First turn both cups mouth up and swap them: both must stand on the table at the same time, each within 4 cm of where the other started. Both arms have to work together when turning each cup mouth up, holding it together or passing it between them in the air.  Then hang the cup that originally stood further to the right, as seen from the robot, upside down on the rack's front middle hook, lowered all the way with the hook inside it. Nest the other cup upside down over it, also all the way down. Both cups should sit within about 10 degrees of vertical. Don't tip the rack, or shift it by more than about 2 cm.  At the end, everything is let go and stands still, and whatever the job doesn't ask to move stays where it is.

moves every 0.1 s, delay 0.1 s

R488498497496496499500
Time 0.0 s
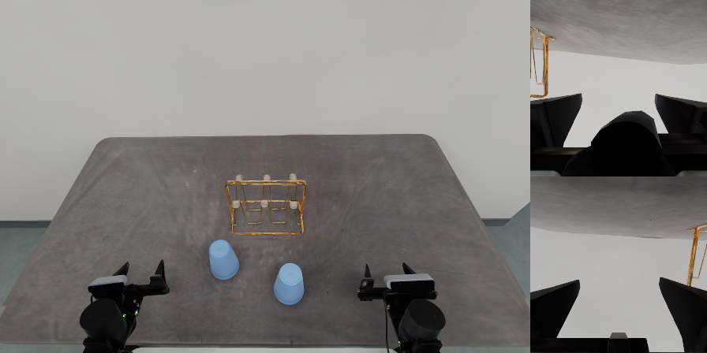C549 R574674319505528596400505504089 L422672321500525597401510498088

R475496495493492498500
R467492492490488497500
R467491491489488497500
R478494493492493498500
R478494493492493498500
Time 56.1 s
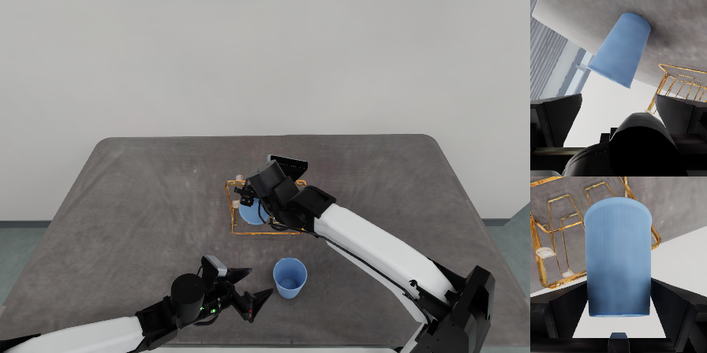C549 R498641353480569569405468505064 L498669307582535545443539572088

R504503510498499476490 L511512499514508517500
R504503509498499479490 L511511501513508517500
R504503509498499481490 L510510501513509517500
R504502509499500487490 L509508502512508515500
R504503509499501493490 L509508503510507513500
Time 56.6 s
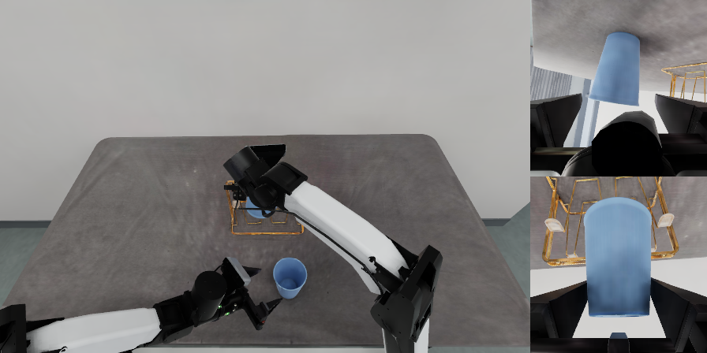C549 R497641358498575567400495502064 L503675307577547542448510585088

R503512508500501497490 L505503503507504507500
R502521506 L502500502504501503500
R502532506 L501498501
R502534506 L501498501
R501526506 L501498501
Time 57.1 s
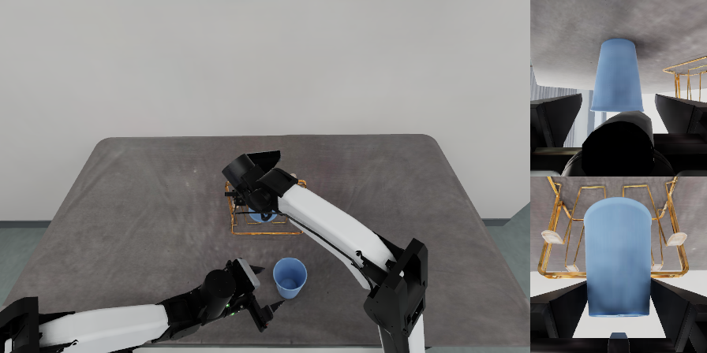C549 R498653360500576565400499501064 L504676307575550543450502587088

R500524505 L501498501
R500523504 L501498501
R500523503
R501512503
R501510503
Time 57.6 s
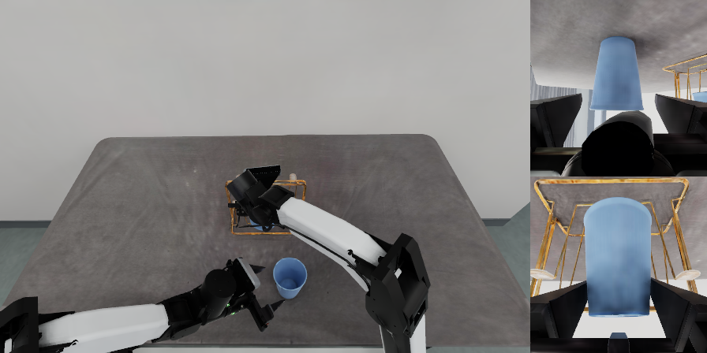C549 R497663361499575566400498501064 L504676307575550543450501587088

R501513503
R502514502
R501513502
R502510502
R502509501
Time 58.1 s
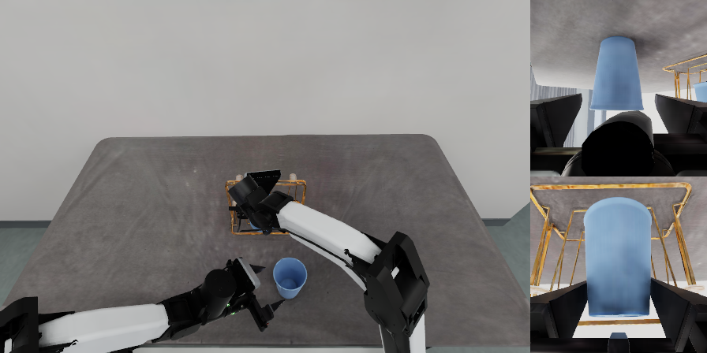C549 R497667361499575567400497501064 L504676307575550543450501587088

R502510501
R502511501
R501511501
R502508501
R502506500
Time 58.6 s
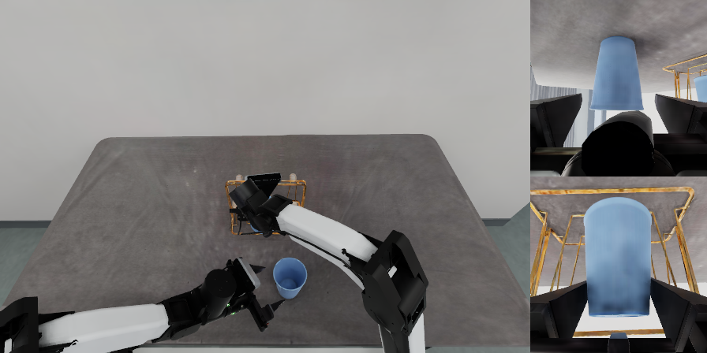C549 R497670362499574567400497502064 L504676307575550543450501587088

R502504500
R502504500
R502504500
R502504500
R501503500
R501502500
hold
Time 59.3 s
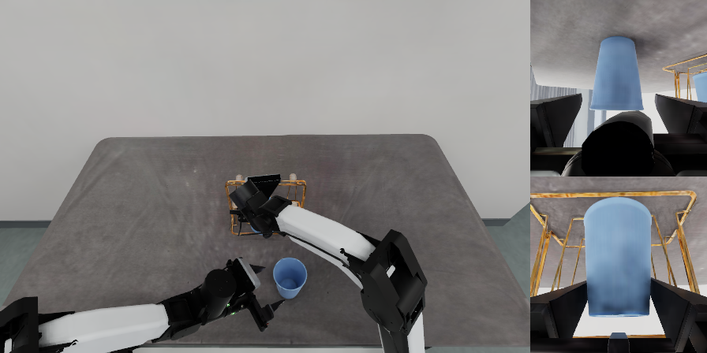C549 R498671362499575566400498502064 L504676307575550543450501587088

hold
hold
R501500500500500499514
R501500500500500499514
R500500500500500500512
hold
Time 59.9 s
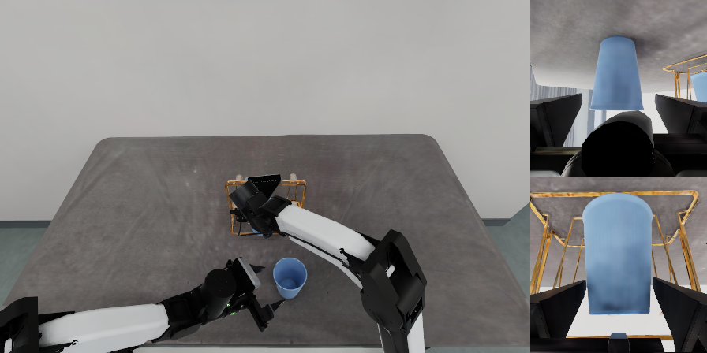C549 R498671362500574567400498502076 L504676307575550543450501587088

hold
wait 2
R500496496 L511507506
R500492492 L520513511
R500492493 L517509510
R500487489 L514504508
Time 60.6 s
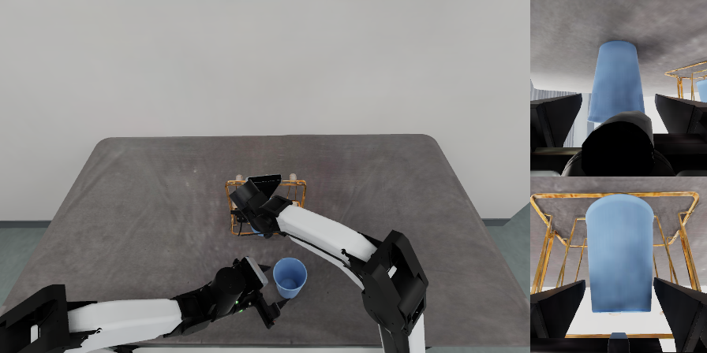C549 R498670360500575566400498502076 L509680310575551542450501587088

R501485487 L514504508
R501482486 L512506507
R502487490 L509503505
R502489492 L506501503
R502489494 L505501503
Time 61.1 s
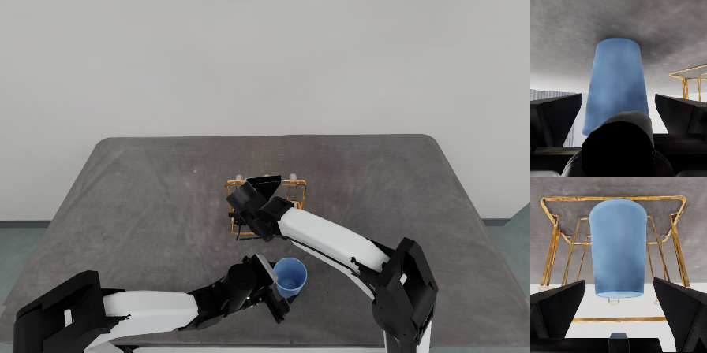C549 R498665355500575566400499502076 L514682313575550543450501587088

R501489494 L504501502
R501489495 L503501502
R501489495 L503501502
R501489495 L503501502
R501490495 L503501502
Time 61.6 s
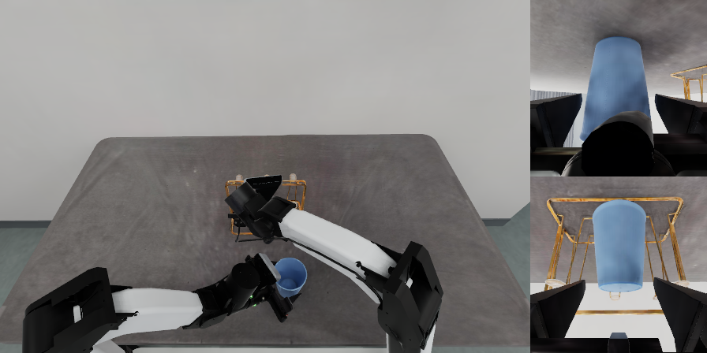C549 R498662353500575566400499502076 L515683313575550543450501587088

R501492497 L502501501
R500494499
R500495500
R500495500
R501496500
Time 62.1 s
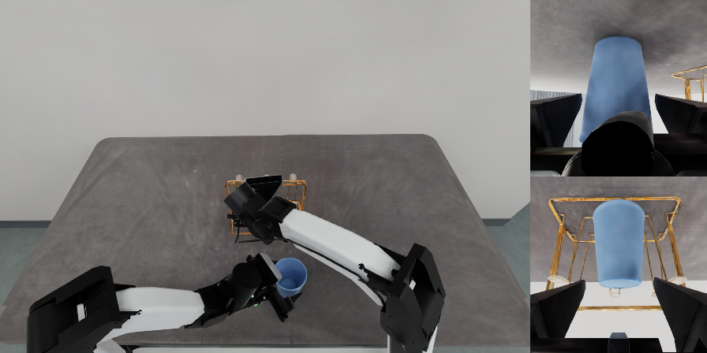C549 R498661352500575566400499502076 L516683314575550543450501587088

R501496500
R501497500
R500498500
hold
hold
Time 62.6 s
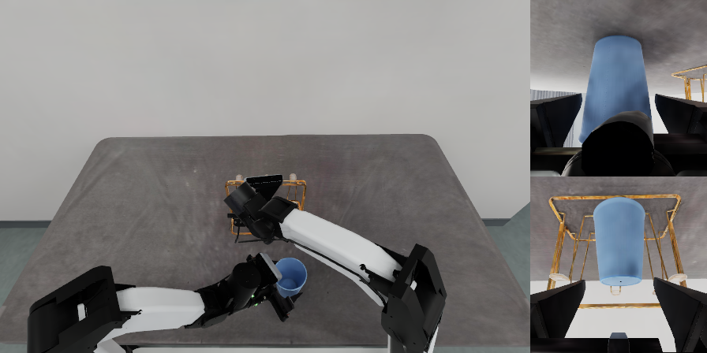C549 R498660352500575567400498502076 L516683314575550543450501587088

hold
R500500500500500500512 L500500500500501500460
R500500500500500500512 L500500500500501500460
R500500500500500500507 L500500500500500500460
L500500500500500500460
L500500500500500500460
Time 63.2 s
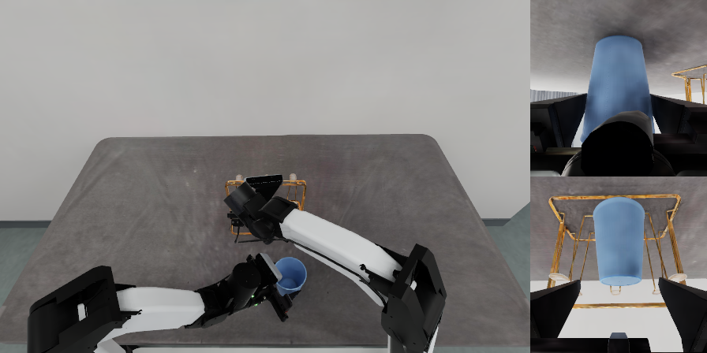C549 R498660352500575567400498502087 L516683314575550543450501587074

L500500500499500500460
R502494495500501504500
R504488491501501509500
R506485487501501514500
R504487486501501517500
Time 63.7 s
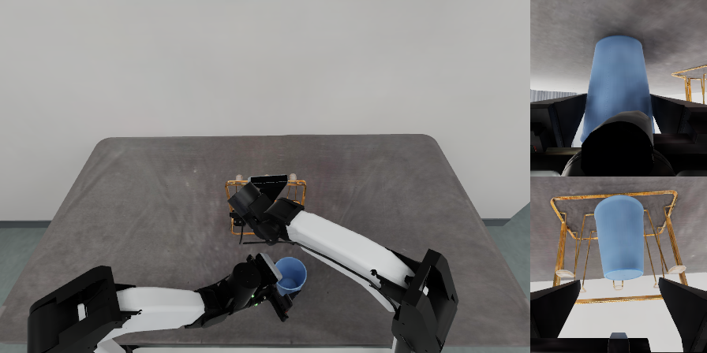C549 R500656349495573568401490503087 L516683314575550543450501587074

R504489485500501519500
R505490484501501520500
R506490484501501520500
R506490483501501519500
R506491483501501519500 L500490500
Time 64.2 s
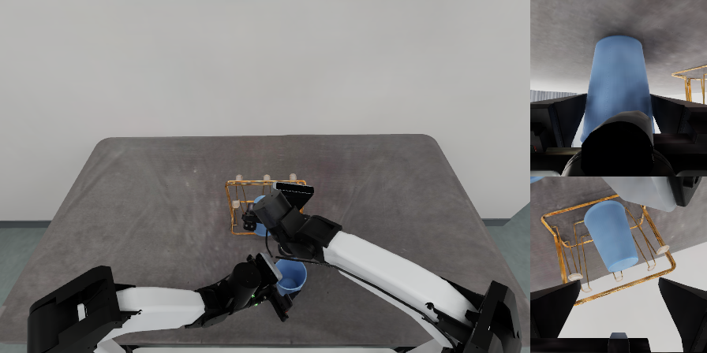C549 R504651340476567570408462505087 L516683314575550543450501587074

R507493482501502520500 L500480500
R506494483501501519500 L488474501498498496490
R505494484501501517500 L476475502496496492490
R503495489501501513500 L476483502495496493490
R504496488501501514500 L477483502493496491490
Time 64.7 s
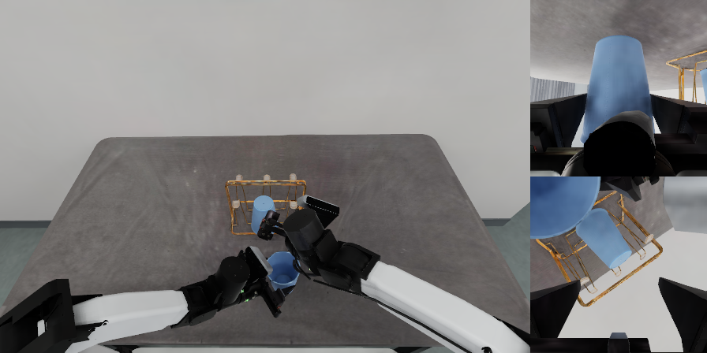C549 R508648333462557573421439507087 L509673314577547543448508585074

R506496485501500516500 L474480502491495488490
R504496488501500512500 L479483502493495489490
R503496488502500513500 L479483503492494488490
R505498485502500516500 L475481505490493486490
R506497483502500519500 L473476507489492484490
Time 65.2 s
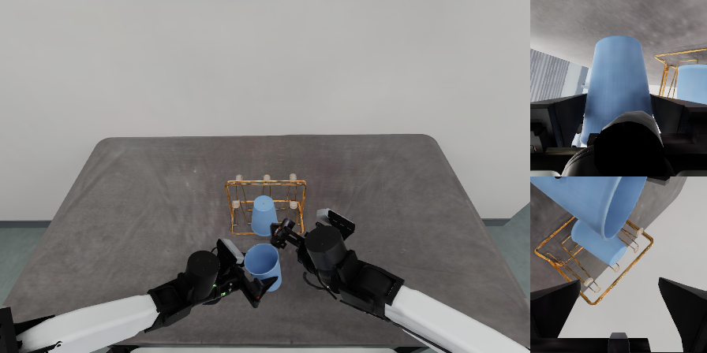C549 R512647326453547575436424508087 L498665316581538545443529577074

R504495483502500520500 L474478507488492484490
R504495485501501519500 L476481507488493484490
R504496486501501519500 L478482508488493483490
R503497488502501519500 L481483508488492483490
R502497489502501519500 L484481509489492482490
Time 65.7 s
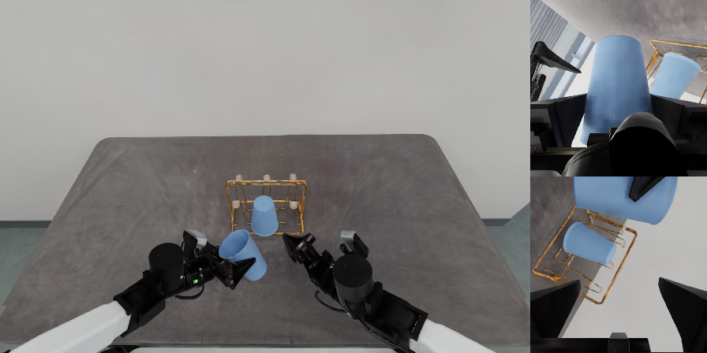C549 R515647319444530578461408507087 L486656320582527550445557561074

R501496492503501520500 L487482510489492482490
R501495493503501520500 L488483511489492482490
R500495496502501519500 L491484511489492483490
R499494498502501519500 L493484511490491483490
R497495500503501517500 L497486510490491482490
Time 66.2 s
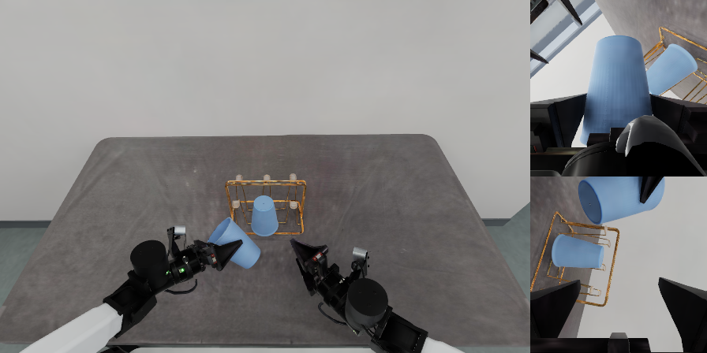C549 R515646317441510580489401505087 L482649324581516556456580541074

R496496502503500516500 L499488512490490482490
R497495502502500510500 L502489512489490482490
R498495499502499505500 L505489511490491482490
R499497498 L508490511490491482490
L511491511490490482490
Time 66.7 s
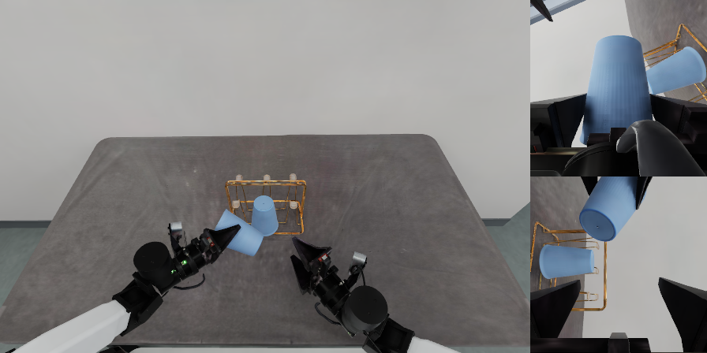C549 R514645318441501581503400503087 L483647329576508565475595518074

L515491510490490482490
L518490510491489481490
L522492509492490483490
L524493508493491485490
R490499511 L514493506497494490490
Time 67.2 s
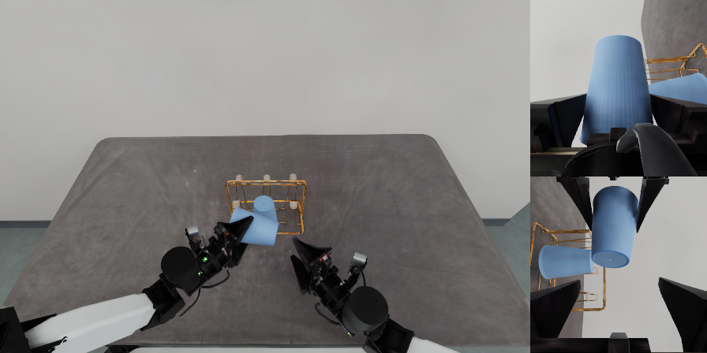C549 R514645317441500581503400502087 L494648333568504574496600499074

R482500522 L503493504500496494490
R484497520 L498493503501498497490
R487494517 L499495502
R487494516 L499496501
R488496515 L499496501
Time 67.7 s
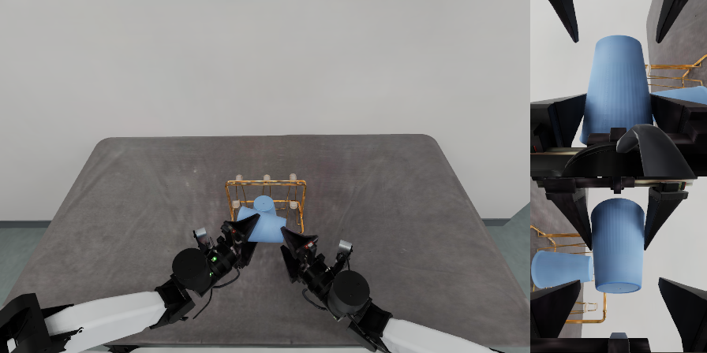C549 R507646326440501580502400503087 L496647333566502575500600497074

R491496513 L499496501
R492497511 L500497501
R493498509
R494498507
R495498507
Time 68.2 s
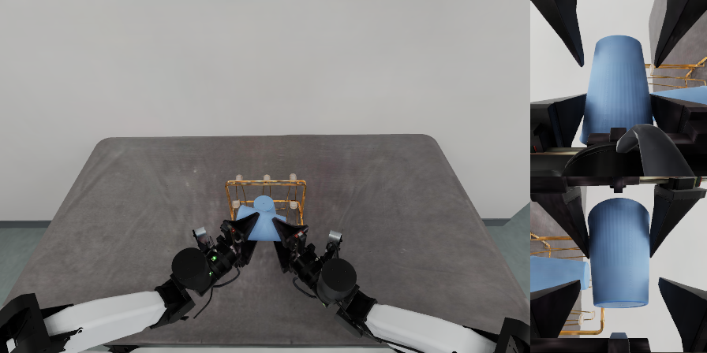C549 R504646330440501580502400503087 L496646333566501575501600498074

R495498507
R495499508
R496499506
R498499503
R499498501
